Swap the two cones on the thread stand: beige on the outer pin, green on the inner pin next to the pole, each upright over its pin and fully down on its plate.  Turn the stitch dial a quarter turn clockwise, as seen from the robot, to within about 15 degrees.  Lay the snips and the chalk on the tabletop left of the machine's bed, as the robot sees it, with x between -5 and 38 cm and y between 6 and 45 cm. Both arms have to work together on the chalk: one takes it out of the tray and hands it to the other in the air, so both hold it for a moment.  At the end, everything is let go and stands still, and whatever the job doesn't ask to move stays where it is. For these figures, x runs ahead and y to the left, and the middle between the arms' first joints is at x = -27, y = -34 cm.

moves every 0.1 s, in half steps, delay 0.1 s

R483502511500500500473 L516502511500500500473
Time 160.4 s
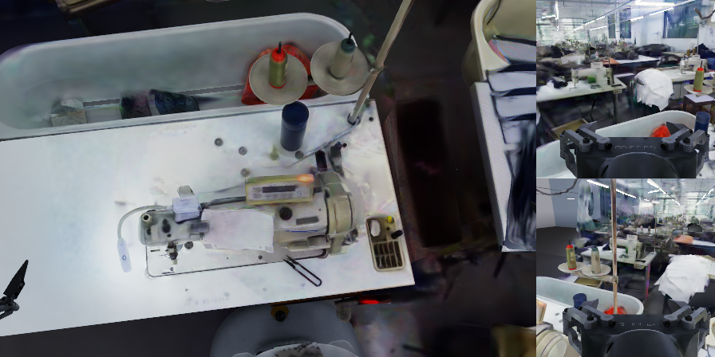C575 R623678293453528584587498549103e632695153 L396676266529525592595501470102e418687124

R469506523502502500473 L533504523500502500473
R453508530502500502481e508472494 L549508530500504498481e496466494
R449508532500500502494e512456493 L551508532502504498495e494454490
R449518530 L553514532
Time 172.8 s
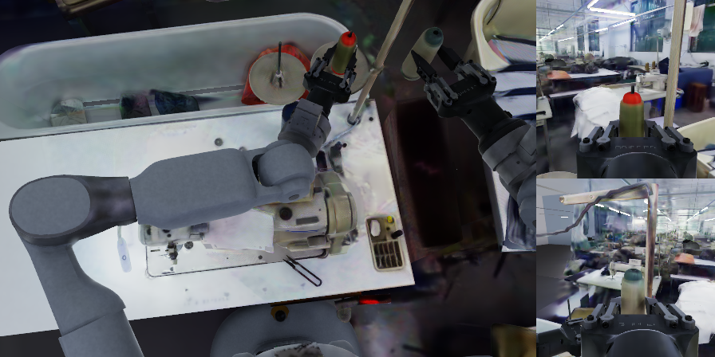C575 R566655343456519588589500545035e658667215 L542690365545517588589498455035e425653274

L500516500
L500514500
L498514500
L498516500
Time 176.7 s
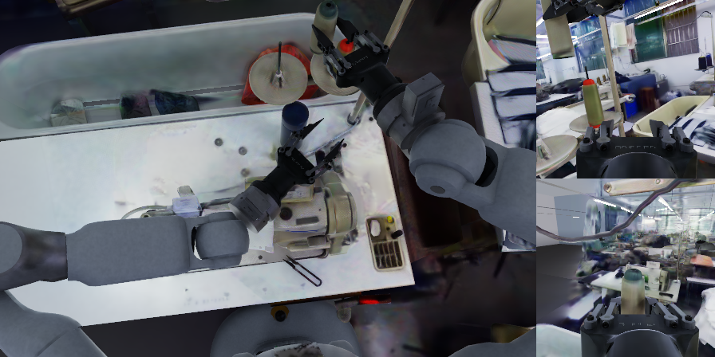C575 R524655356451519585587500550035e642647255 L535700322574507567565516426054e399655256

R441504517 L500522446508522504500
R443506519 L498520446508520504500
R443508517498498500490 L498522446508520504500
R455528514 L500522446508520504500
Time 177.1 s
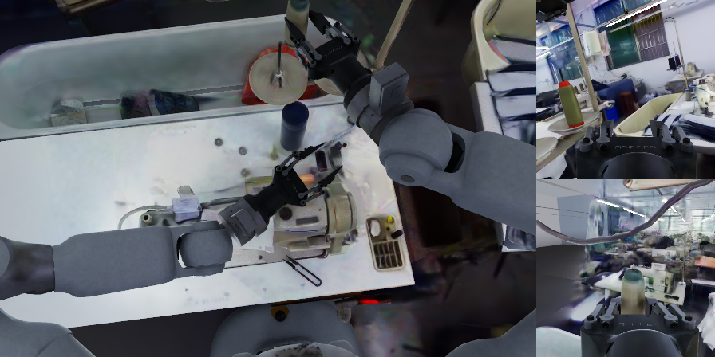C575 R514655359450519585586500551035e636644263 L535704312583506556553523419054e395655252

R469544511 L498522448508520504500
R486562505 L498522446508520506500
R494564502 L498524448508520506500
R496568498 L500524448508518506500e485508481
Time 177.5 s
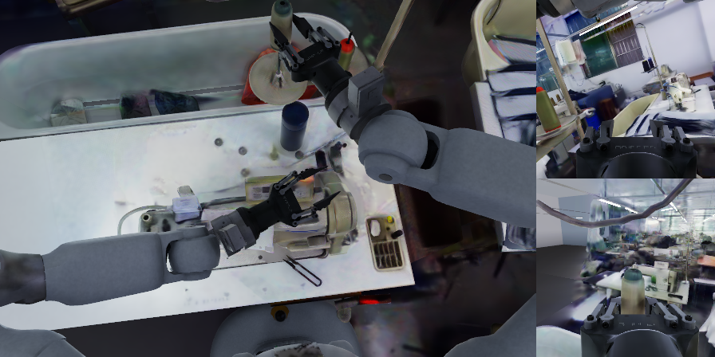C575 R509662361450518584586500551035e632646268 L535708300590506543539530413054e392656248

R498568498 L496528452506516508500e487508481
R498568498 L498530452504516510500
R498566498 L498528452504518510500
R498566498 L498530452503516512500
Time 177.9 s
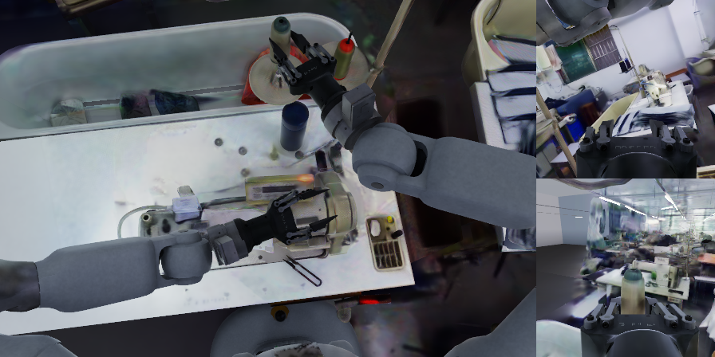C575 R509674361450518584586500551035e632650270 L535714289595510531525536410054e390657245

R496568496 L496532456503514514500
R496566496 L498534454503514514500
R496566496 L498536456501512514500
R496558498 L498540456499510516500
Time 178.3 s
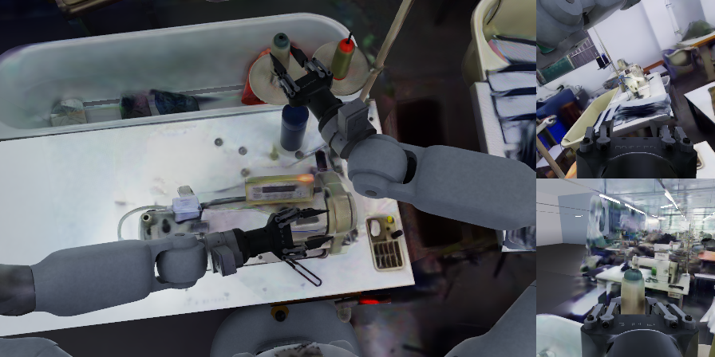C575 R509686361450518584586500551035e631654271 L535721280596519521512540409054e389655244

R496552500 L498538456501510518500e498500496
R498542500 L498540456499510518500e498500498
R498536500 L500538460499508518500
R498522500 L498542460499508520500
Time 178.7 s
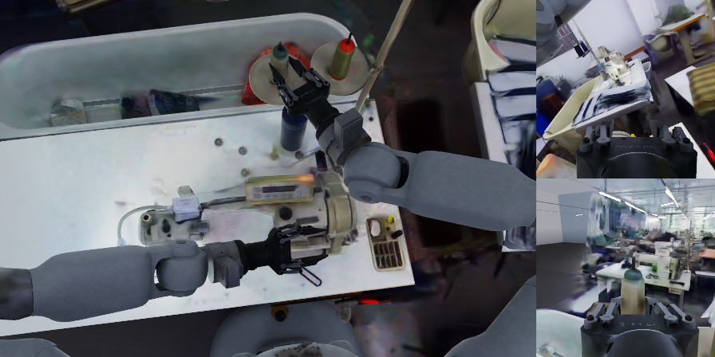C575 R509694361450519584586500551035e630658272 L534730272594532515500541409054e390654243

R498512500 L498542460497508522500
R498504500 L498546462497506522500
R498504500 L500544462497506522500
R498504498 L498546464497506524500
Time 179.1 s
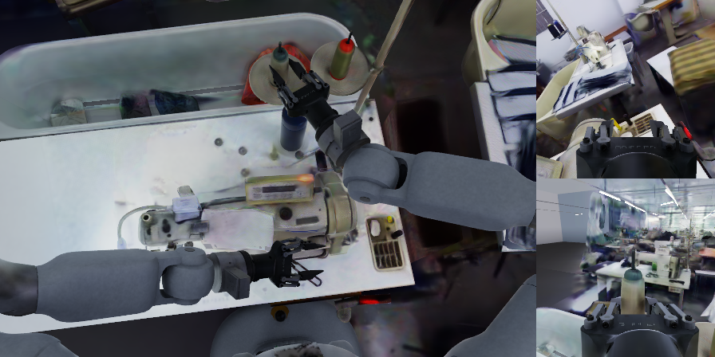C575 R509696361450519584586500551035e630658273 L533740264587549510488538408054e393651248

L495548468497506524500e525498529
L495550472497506526500e529500533
L497550474497506526500
L499548478497508526500
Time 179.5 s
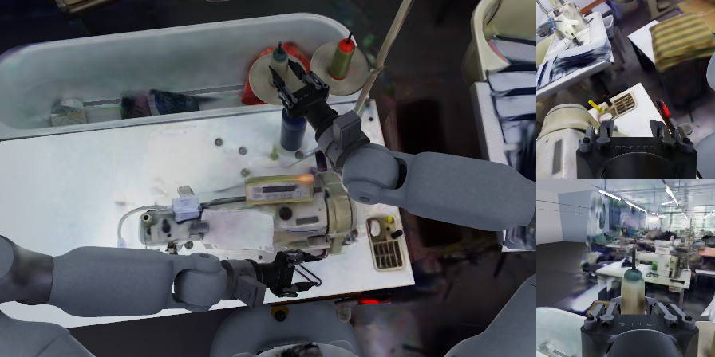C575 R509696361450519584586500551035e630658273 L531751259576565505478533408054e400650255

L495552482495508528500
L494554494497508530500
L494554500497508532500
L494552504497506532500
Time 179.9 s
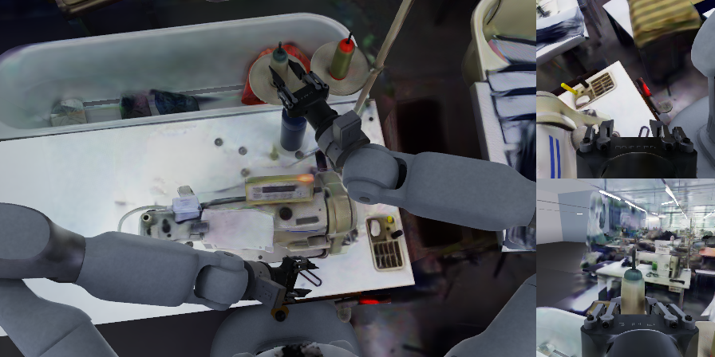C575 R509696361450519584586500551035e630658273 L530761256562579499468525409054e410648264

L496548508499506528500
L500532508499504518500
L500524510499502514500
L498524508499504514500e555482522
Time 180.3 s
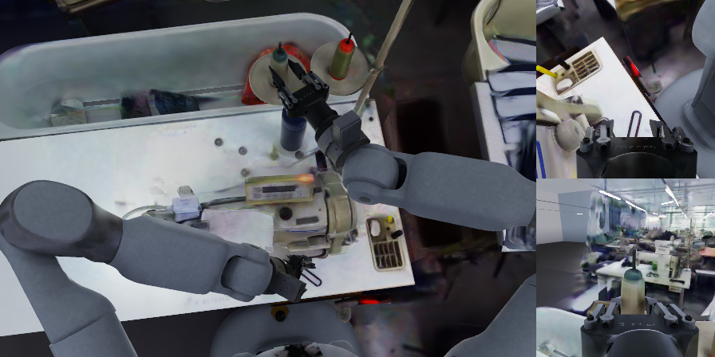C575 R509696361450519584586500551035e630658273 L528771257546589496460516410054e424647272

L498522508499504514500e557478521
L496520510499502512500
L496516508500502510500
L498512506500502508500
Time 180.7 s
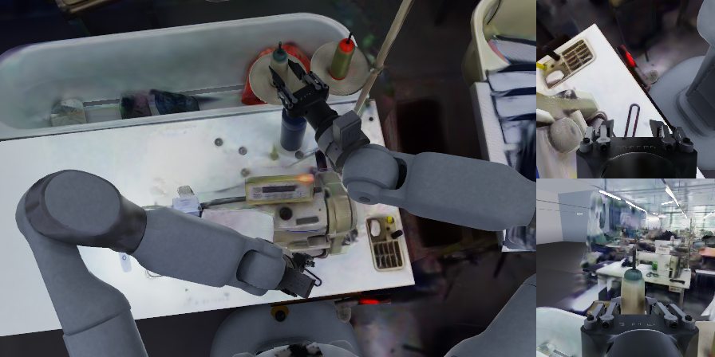C575 R509696361450519584586500551035e630658273 L528775258538592494457512411054e432645275

L500510504500500506500
L500510504500500506500
L500510502498502506500e530488507
L502510502e530488505
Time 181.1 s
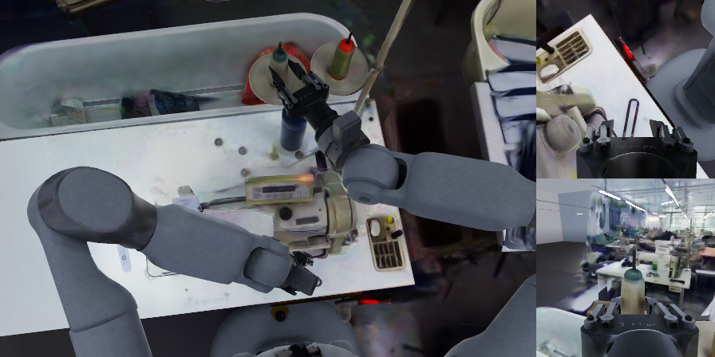C575 R509696361450519584586500551035e630658273 L527777258534594493456509411054e436644277

L500506506
hold
hold
hold
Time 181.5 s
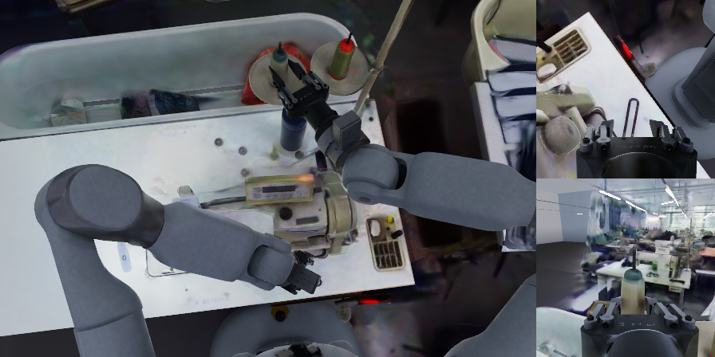C575 R509696361450519584586500551035e630658273 L527778259533594493455509411054e439643277

hold
R500500500500498500526 L504518500500500502479
R500500500500498500526 L508534498500500502479
R504500504500500500522 L510544494500500502486
R504500504500500500507 L510546496
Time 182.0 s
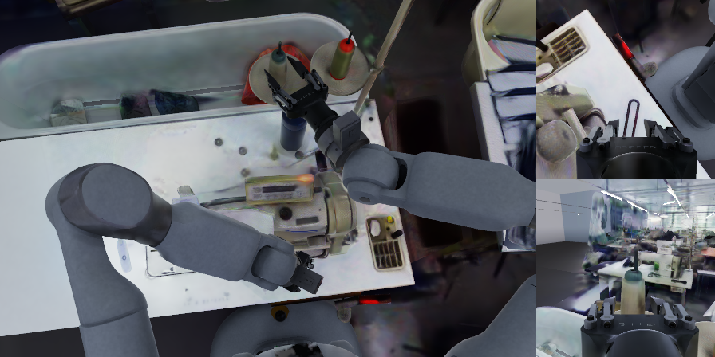C575 R508696360449519584585500552058e630658272 L529783258532594493455509411035e442647279

R511498488 L510538498
R517496475 L508530500e502536506
R520492465 L508522500e498530504
R518492465 L506516498
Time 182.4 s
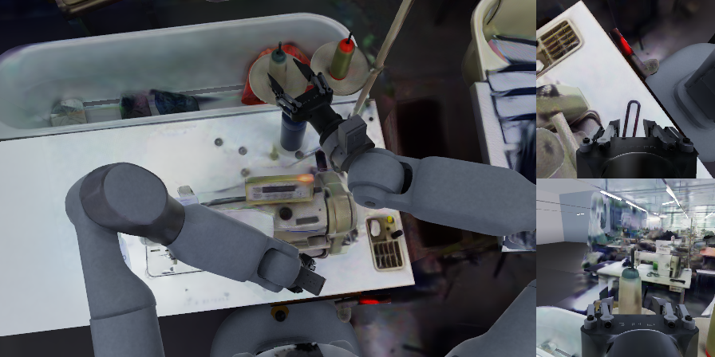C575 R512696357449519584585500552059e633658270 L530790258532595493455508411035e445654281

R511494472 L506508500
R509496478 L504508498
R511494480 L504508498
R511494482 L502508498
